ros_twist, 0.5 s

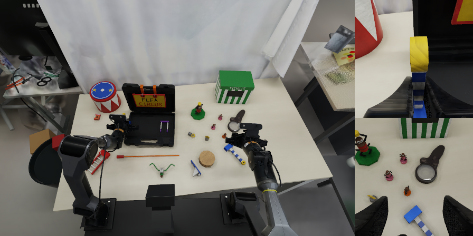R 255 -332 221, 74 -9 -66, -12 -99 0, 59. L 445 223 78, 85 -5 -53, -6 -100 -1, 12. Camera -112 -33 950, 54 -3 -84, -5 -100 0

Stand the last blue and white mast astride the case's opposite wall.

right_twist: {linear: {x: 0.000, y: 0.000, z: 0.000}, angular: {x: 0.00, y: 0.00, z: 0.00}}
right_gripper: {position: 0.061}
left_twist: {linear: {x: 0.000, y: 0.000, z: -0.001}, angular: {x: 0.01, y: 0.01, z: 0.00}}
left_gripper: {position: 0.022}
